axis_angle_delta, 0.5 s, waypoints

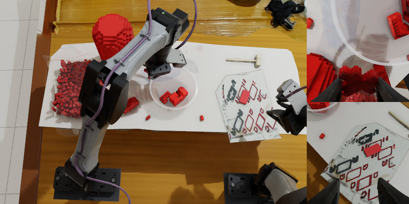R 210 -287 174, 44 46 -77, 72 -70 -1, 42. L 348 78 109, -6 18 -98, -95 -32 -1, 38. Camera -47 50 933, 33 2 -94, 4 -100 -1

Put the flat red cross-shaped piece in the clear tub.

right position: 0.0 0.0 0.0; gripper: 4.2
left position: 0.1 -6.8 -2.8; rotation: -0.01 0.00 1.00 40.2; gripper: 0.0
